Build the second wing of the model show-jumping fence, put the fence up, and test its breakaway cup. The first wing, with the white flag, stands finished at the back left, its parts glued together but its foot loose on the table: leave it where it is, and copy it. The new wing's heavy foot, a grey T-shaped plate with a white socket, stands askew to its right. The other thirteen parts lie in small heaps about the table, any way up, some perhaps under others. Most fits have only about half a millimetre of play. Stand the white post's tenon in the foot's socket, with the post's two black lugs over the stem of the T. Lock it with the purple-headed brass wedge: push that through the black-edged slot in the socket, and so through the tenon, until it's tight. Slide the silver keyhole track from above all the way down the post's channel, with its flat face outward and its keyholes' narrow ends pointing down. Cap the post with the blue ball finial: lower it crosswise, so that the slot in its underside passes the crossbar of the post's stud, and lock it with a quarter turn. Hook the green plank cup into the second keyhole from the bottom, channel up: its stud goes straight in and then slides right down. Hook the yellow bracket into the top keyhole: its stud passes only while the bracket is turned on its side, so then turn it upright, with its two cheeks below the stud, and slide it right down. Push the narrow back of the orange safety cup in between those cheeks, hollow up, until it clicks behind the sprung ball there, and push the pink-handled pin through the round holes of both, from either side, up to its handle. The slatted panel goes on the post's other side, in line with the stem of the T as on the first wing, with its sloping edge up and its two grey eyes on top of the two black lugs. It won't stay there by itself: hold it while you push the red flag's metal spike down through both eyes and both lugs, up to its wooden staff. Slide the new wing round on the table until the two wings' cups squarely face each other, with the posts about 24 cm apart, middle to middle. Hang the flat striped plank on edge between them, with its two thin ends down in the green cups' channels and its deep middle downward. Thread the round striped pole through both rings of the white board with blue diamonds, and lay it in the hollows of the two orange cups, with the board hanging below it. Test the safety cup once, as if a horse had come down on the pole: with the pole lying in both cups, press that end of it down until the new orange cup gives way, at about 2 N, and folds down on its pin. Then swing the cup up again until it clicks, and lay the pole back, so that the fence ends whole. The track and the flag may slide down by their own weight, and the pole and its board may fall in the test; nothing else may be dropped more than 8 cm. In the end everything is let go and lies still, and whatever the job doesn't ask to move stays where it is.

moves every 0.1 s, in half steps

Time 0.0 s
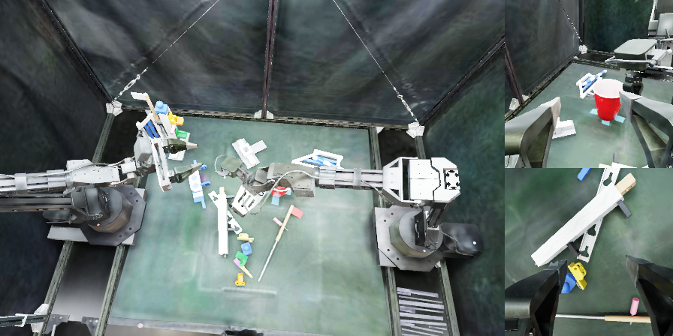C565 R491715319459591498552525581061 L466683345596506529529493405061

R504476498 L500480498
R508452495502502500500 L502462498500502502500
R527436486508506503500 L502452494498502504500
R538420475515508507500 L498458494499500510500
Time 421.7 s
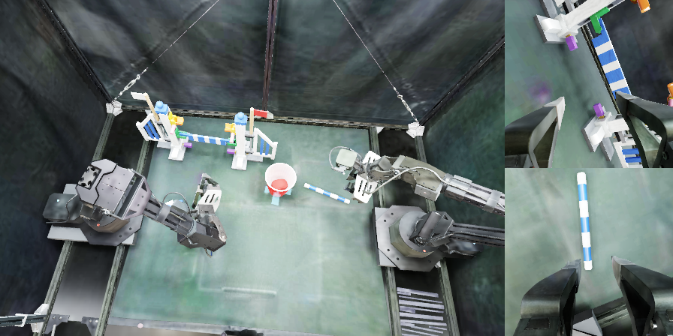C565 R576717335473595517541495591031 L460721342473531591539417539052

R540566477485496493500 L479500463483510515500
R542576475483496491500 L477500456481514517500
R527582484487500493500 L472502448475518522500
R511584491490504495500 L466502442472520524500
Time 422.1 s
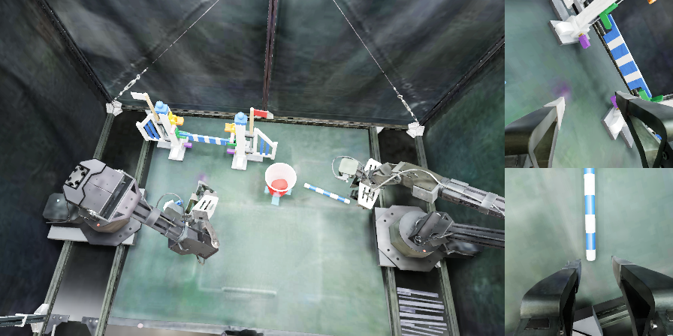C565 R581728333475596512537498593031 L456721334476539589551427546052

R506562494492504497500 L460504441470520526500
R506536494494504496500 L460506441470522526500
R506520494494504496500 L458508441472524526500
R506516494494504496500 L456508443472524526500
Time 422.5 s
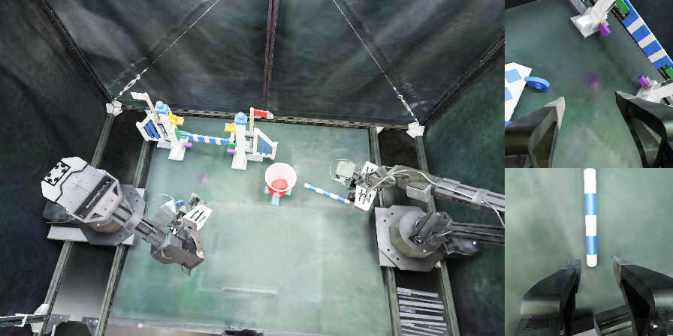C565 R581732333475596511538499593031 L450722324480551584567445549052

R507516491494504496500 L454510447472524526500
R505516492494504496500 L452510449472526526500
R506512494 L451514453474526526500
R504506496 L451516453474528526500
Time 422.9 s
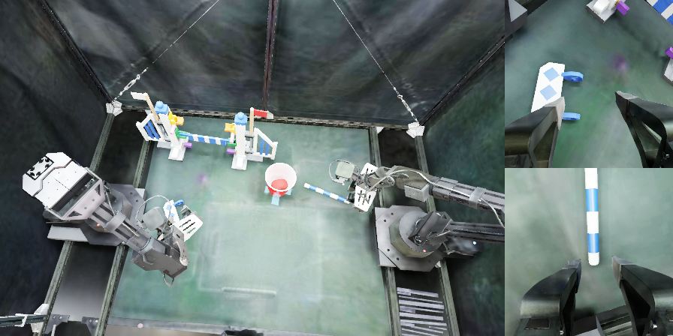C565 R581734332477597510539500592031 L443724315483562577582465546052

L449524464476526524500
L454528471479522522500
L461528481483518517500
L472526496491512511500
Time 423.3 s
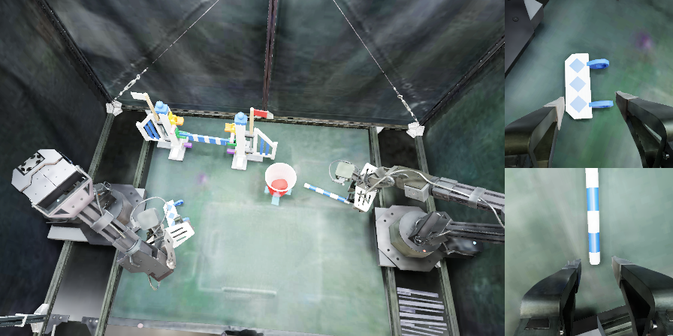C565 R581734332477597509539500592031 L437728311485569571590479539052

L480526505496506506500
L485524509
L487522511
L487520511500502504500
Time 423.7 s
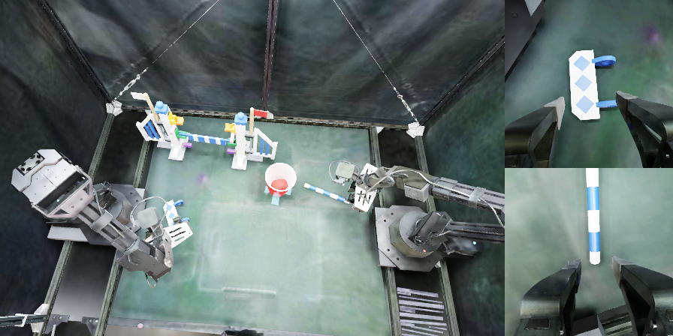C565 R581734332477597509539501592031 L435731311486570570591481537052

L487520511
L487520513
L489518515
L491512513
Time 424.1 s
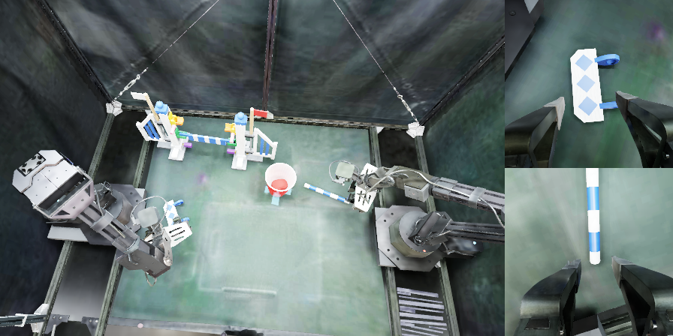C565 R581734332477597509539501592031 L435734312487571569591482536052

L491508509
L491506509
L493506509
L493506509
L493504509
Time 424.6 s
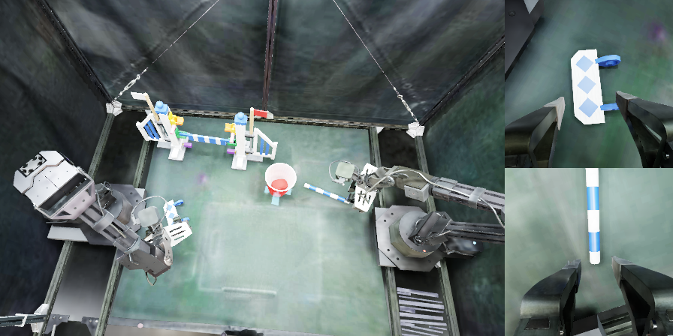C565 R581734332477597509539501592031 L434734313486570570591482536052

L494504506
L496502504
hold
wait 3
R496516502
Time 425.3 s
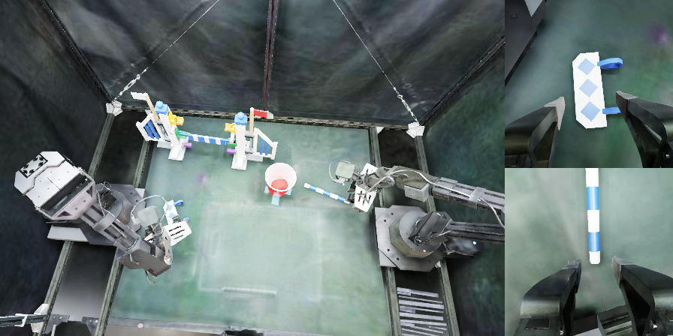C565 R581734332477597509539500592031 L434735313485570570591482537052

R490532505
R486548507
R482558505
R484548503
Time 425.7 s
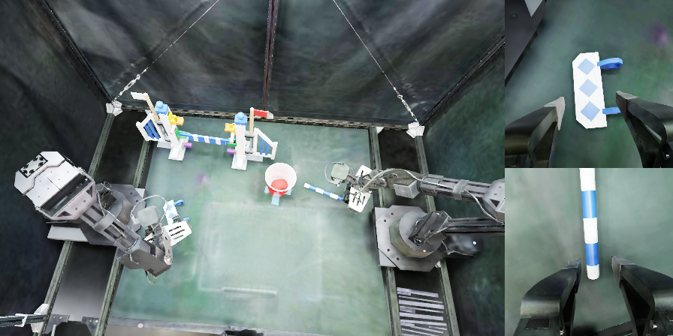C565 R580742333478597510541500591031 L434735313485570570591482537052

R486536499
R492522497
R496514494
R498510494
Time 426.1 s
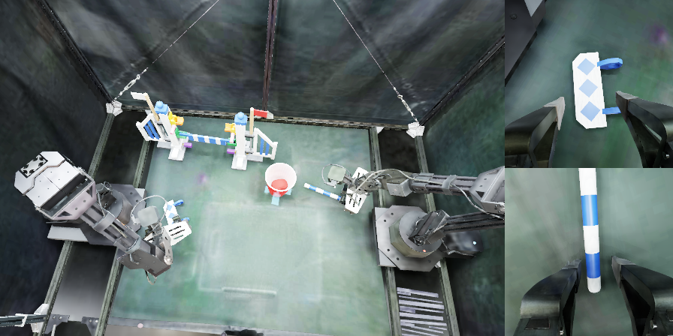C565 R579746334477597510541500591031 L434735313485570570591482537052

R496506494
R498504496
R498504494
R500504494
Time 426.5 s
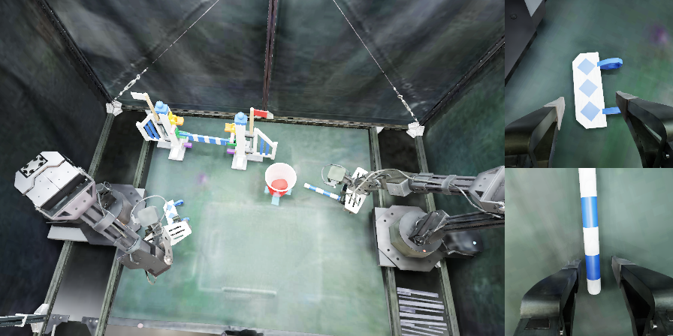C565 R579746334477597510541500591031 L434735313485570570591482537052

R498504494
R499504492
R499504492500496500493
R499504492500494500493
R502506494500496500495
R502504494
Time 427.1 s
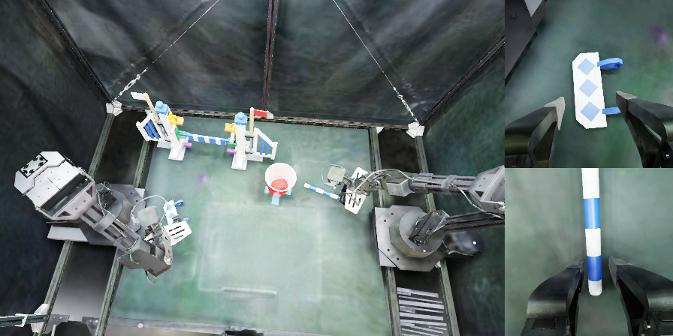C565 R578746334476597510540500592025 L434735313485570570591482537052

R502504494
R502504494
R502506494
R504504496
R504504496
R502504496
R504506494
R504506494498498498476
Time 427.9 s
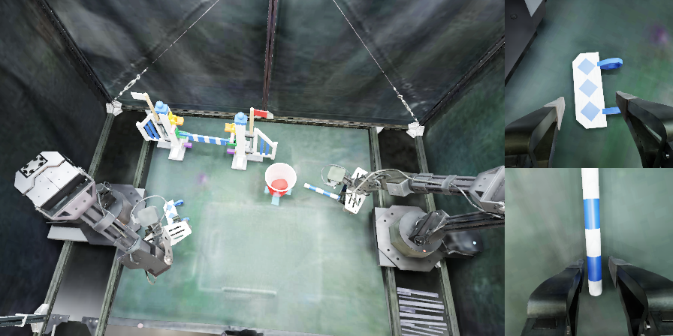C565 R578746334476597510540500592019 L434735313485570570591482537052

R504504494500496498476
R504504494500498498487
R504504494500498498488
R504504494498498498488
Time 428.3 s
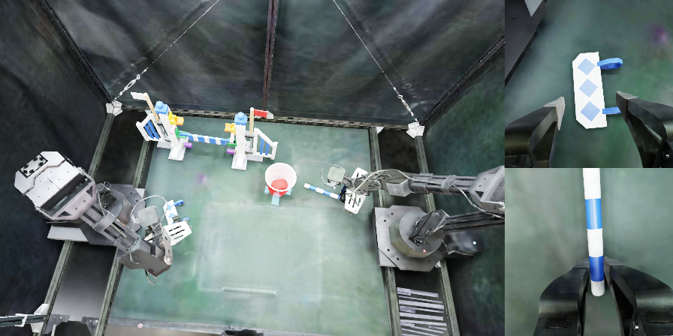C565 R578746334476597510540500592013 L434735313485570570591482537052

R504498496
R504490496
R504474496
R502456500
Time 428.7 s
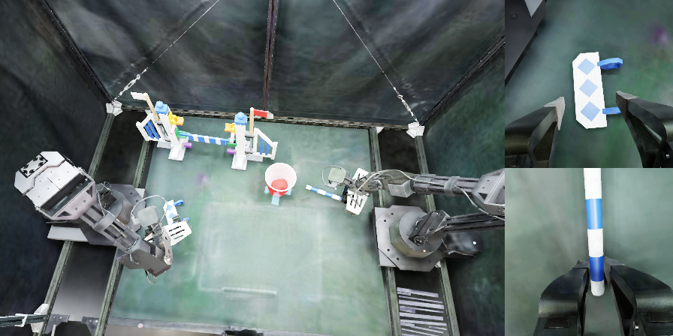C565 R580745332478597508539502592013 L434735313485570570591482537052

R496444506
R495440510
R493458511
R491474511
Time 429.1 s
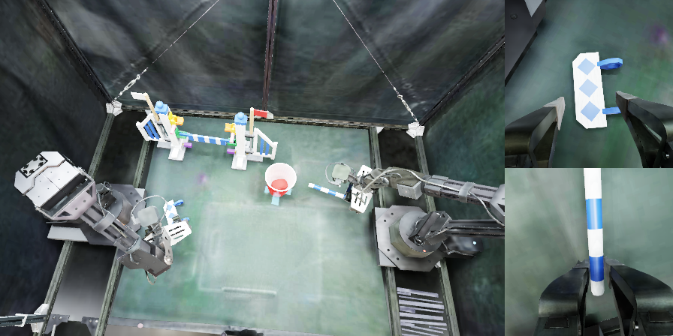C565 R581738331478597507538502592013 L434735313485570570591482537052

R491484511
R489486511504502504490
R489488511
R489488511
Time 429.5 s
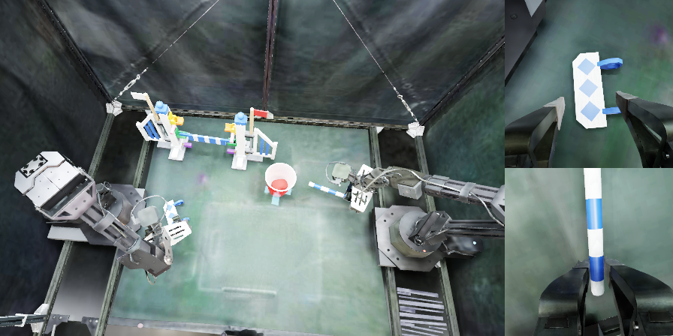C565 R580737332478597508539501592013 L434735313485570570591482537052

R491490509
R494494504
R496498502
hold
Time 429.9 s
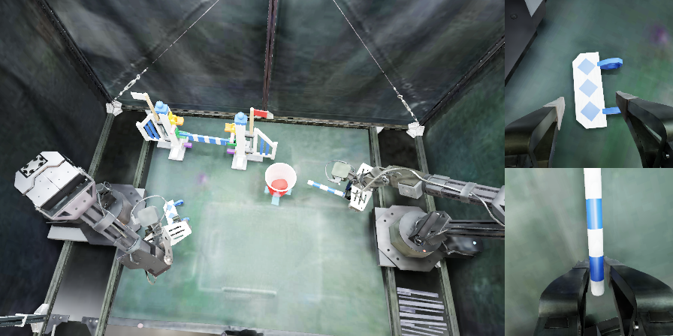C565 R579737333477597509539501592013 L434735313485570570591482537052

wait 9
L499508508
L497518516
L496528526
L494532530
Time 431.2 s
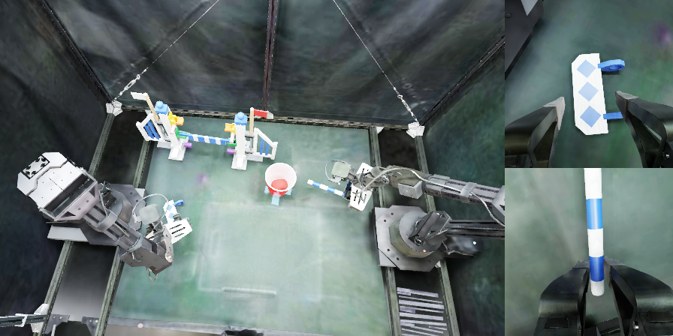C565 R579736333477597509539501592013 L433738316485570570591482537052

L492534535
L492534535
L492528529
L492522523
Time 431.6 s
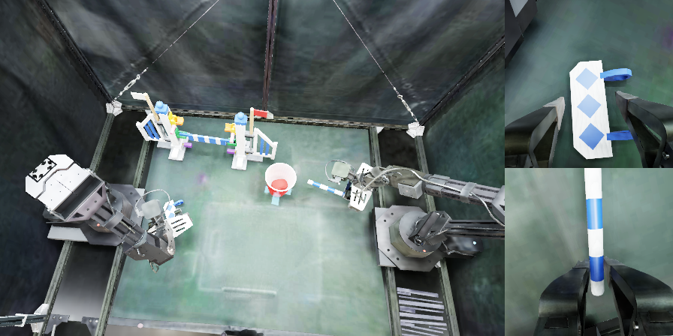C565 R579736333477597509539501592013 L433743321485570570591482537052

L495514514
L496510506
L496508504
L496508504
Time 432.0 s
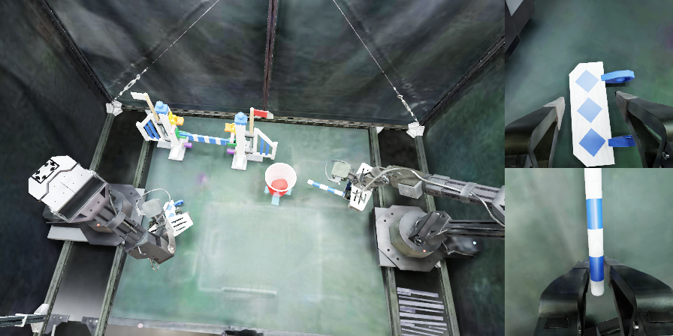C565 R579736333477597509539501592013 L432744322485570570591482537052

L496506502
L496504502
L496504502
L496506502
L498504500
L496504500498500500494
L496504500498500500494
L496506502
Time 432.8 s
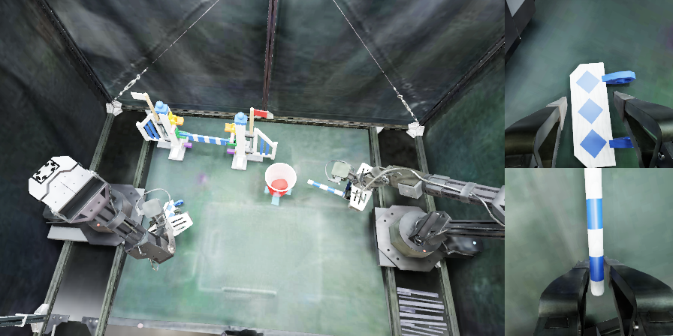C565 R579736333477597509539501592013 L432744322485570570591482537047

L500504502
L498504500
hold
L500504502
L498504500
L498504500
L500504502
hold
L498504502500500500460
L498504500498500500460
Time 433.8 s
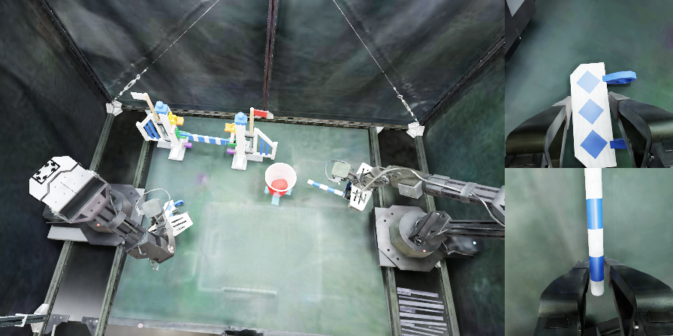C565 R579736333477597509539501592013 L432745322485570570591483537037

L498502502500500500463
L500502500500500500463
L498502502500500500463
L500496500
L500488498
L502472496
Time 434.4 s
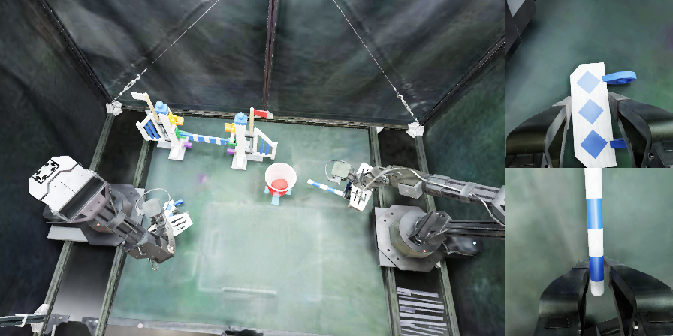C565 R579736333477597509539501592013 L432744322485570570591483537037

L500456496
L499448492
L505448488
L507464487
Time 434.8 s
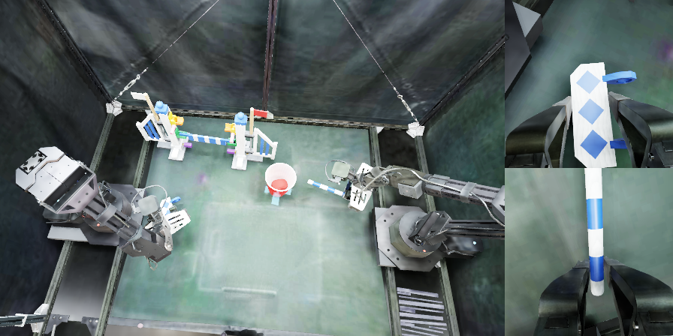C565 R579736333477597509539501592013 L431737322484569570591483538037

L507480489
L507490489
L507492489
L507494489
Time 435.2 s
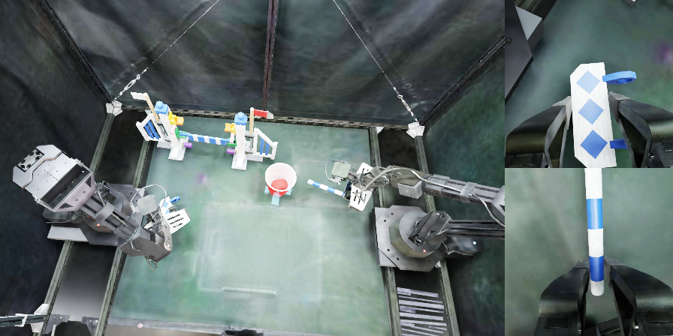C565 R579736333477597509539501592013 L431736322484569570591483538037

L507494489
L506494494
L504496496
hold
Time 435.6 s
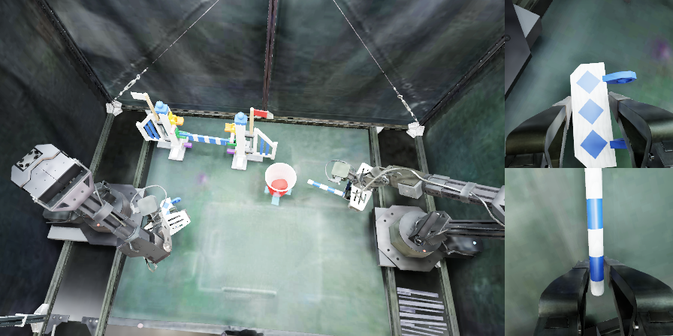C565 R579736333477597509539501592013 L432735321485570570591482537037

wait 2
R498472500
R496446502
R479416514512488501490 L502472500
R466402523522478500490 L506444502500502498490
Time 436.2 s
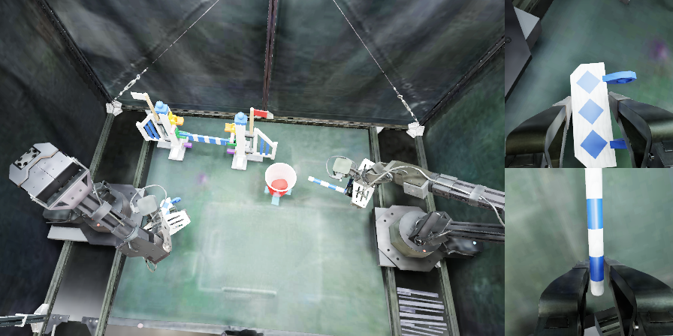C565 R578727334477597511536498593013 L433732321485570570591483537037

R452406525528472500490 L527442510495512488490
R450418526530472500490 L543452519491522481490
R459444519524478500490 L539472519493520484490
R459446519524478502490 L538484523495520484490
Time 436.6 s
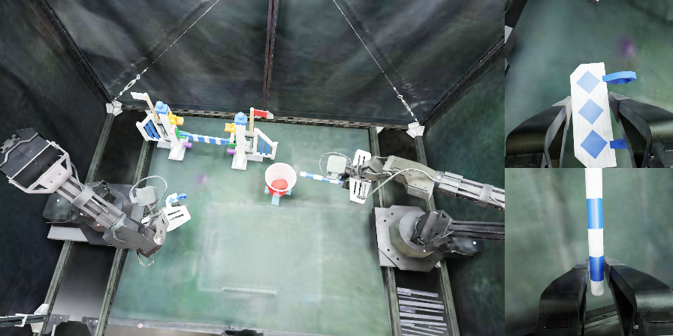C565 R570716337475594521521484596013 L439724322501575567593475527037

R452438523526478504490 L542492527495524482490
R457444519522480504490 L536496524495520484490
R455442519522480504490 L538498521495522484490
R451436522526478502490 L543500519495526484490
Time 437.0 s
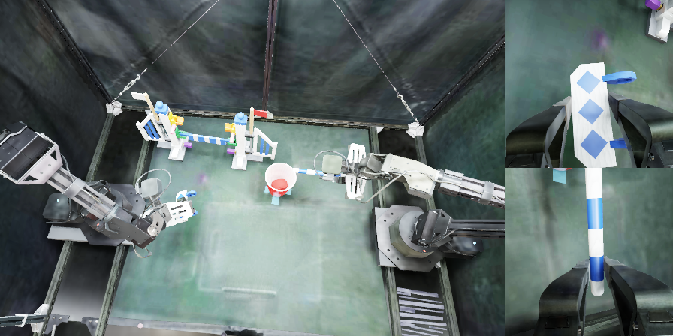C565 R563707340470591530510471595013 L447723324518577562593466515037

R455444519522480502490 L537500517495522486490
R453442519524476502490 L539498515493524486490
R452438525526476502490 L547498515489528485490
R461446519522480502490 L537500513491522489490
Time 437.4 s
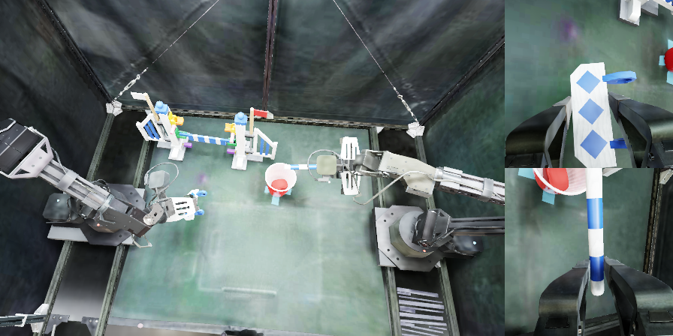C565 R555698343466586538497459591013 L455722325535578552591458502037

R459446521524478504490 L541498513491524489490
R456442527528474504490 L549494511489530487490
R456442535532470506490 L557486514489534481490
R459446537534468506490 L559478518486534477490
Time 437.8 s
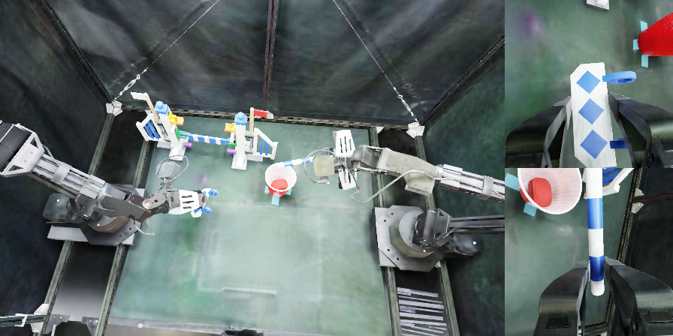C565 R549690347458579544482445582013 L464719326551577538585449489037

R461448541534470506490 L562470520490534475490
R463452545536474503490 L564462522492532472490
R456460529526482504490 L564454520496530470490
R447470510518490503490 L564450522498528468490
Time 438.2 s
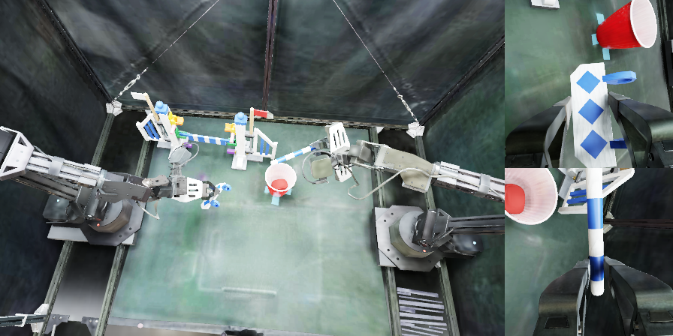C565 R542685352450571550471432568014 L475712328569568523572435477037

R454478499510494503490 L547464515498520476490
R463484491506496504490 L547458517500518476490
R473486494 L555450516502522474490
R478486496 L551456514500518478490
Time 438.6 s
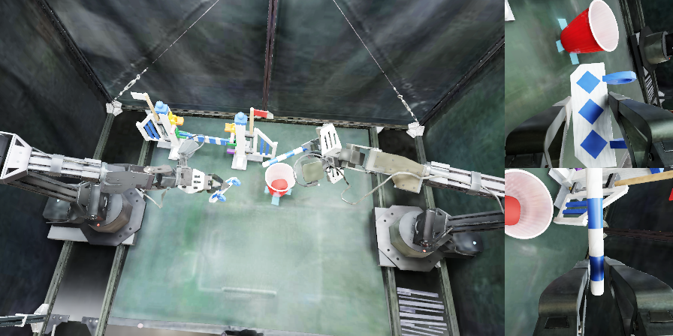C565 R536684351449569551470430565014 L483704330581557513558425468037

R486488497 L555454516500520476490
R492486501 L557454516498522476490
R494484502 L549460517499520480490
R494486502 L541468515499522484490
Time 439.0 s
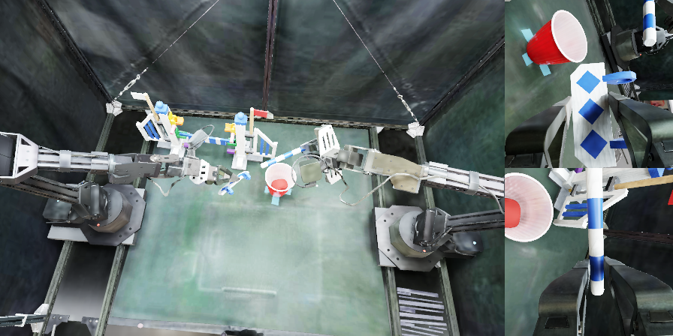C565 R536684351449569551470430565014 L491697332589546503544418463037

R496488502 L539472511499524484490
R496488502 L535474514497520486490
R496490500 L527478512497516488490
R498494502 L521484511495516490490
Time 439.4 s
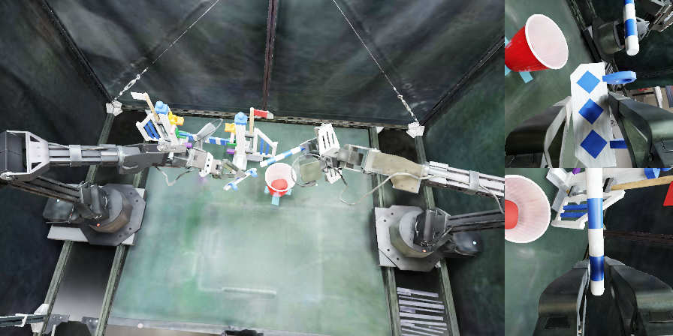C565 R535683351448569551471430565014 L496694333592539492533414460037

R498494500 L519486511495518490490
L517486513495516492490
L517486515493516492490
L513488511494512494490
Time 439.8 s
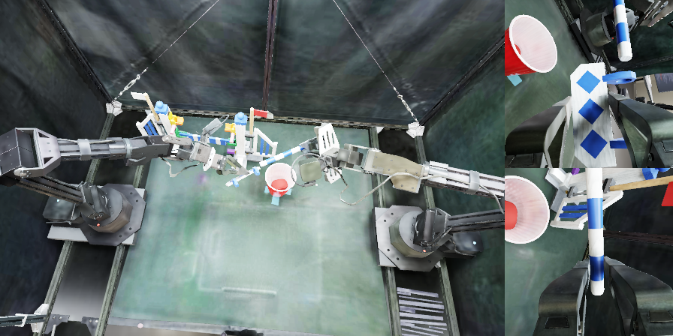C565 R535683351448568552471429565014 L499692334592535481525412459037

L509488515493516492490
L507488516493520492490
L505490516494514494490
L503492514494504496490
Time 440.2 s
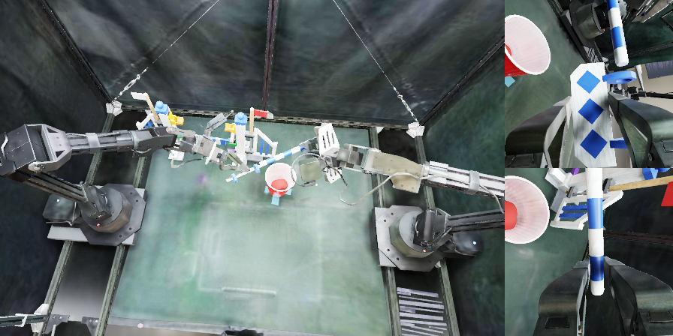C565 R535683351448568552471429565014 L499691335591532472519411459037

L502496506
L502496506
L503496508
L503496508
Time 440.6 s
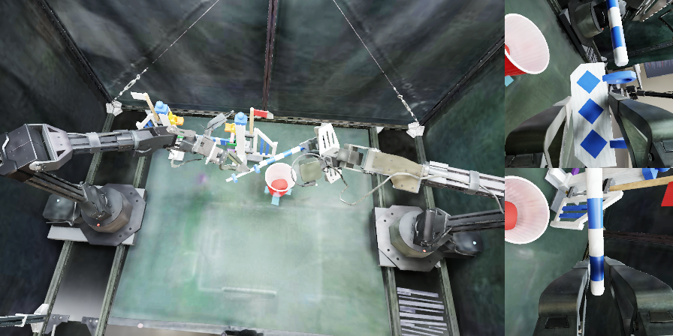C565 R535683351448568552471429565014 L499691335591531472518410460037

L503496508
L502496506
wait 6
R500500498
R500498494
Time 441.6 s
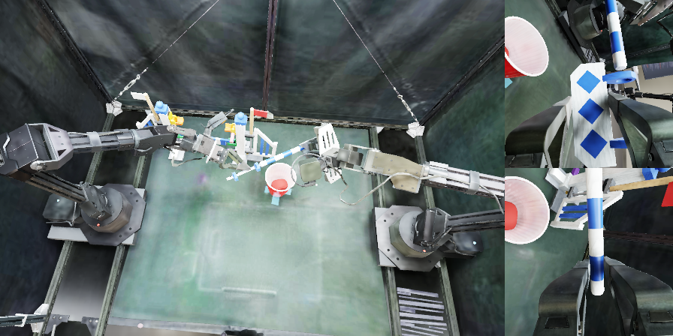C565 R535683351448568551471429565014 L500690336591531472518410461037

R500498494
R500498496
hold
hold
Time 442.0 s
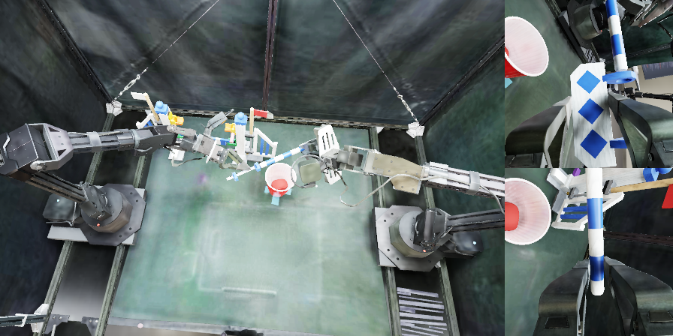C565 R535683350448568551471429565014 L500690336591531472518410461037

hold
R498498500
R496498498
R496498498
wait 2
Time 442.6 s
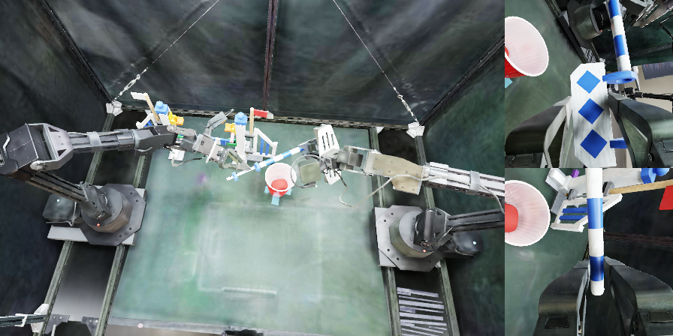C565 R534682350448568552471429564014 L500690336591531472518410461037

hold
R500504500
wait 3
R496504498
R494502498
R494502496
R494502498
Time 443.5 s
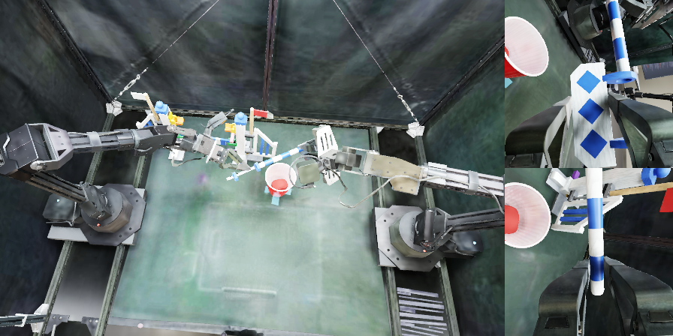C565 R533682349448568551471429564014 L500690336591531472518410461037

R492500497
R490500497
R492500497
hold
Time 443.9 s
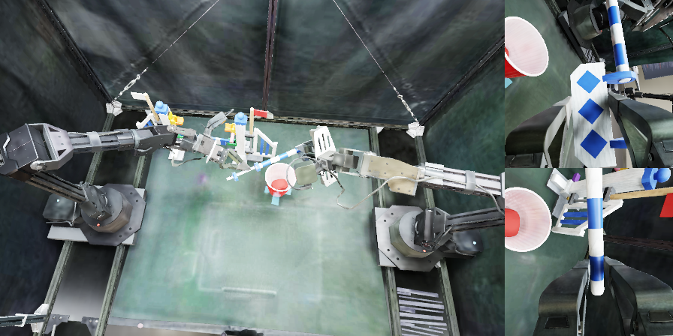C565 R532682349448568551471429564014 L500690336591531472518410461037

hold
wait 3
R484498495502498498490
R467498488502496498490
R457498481
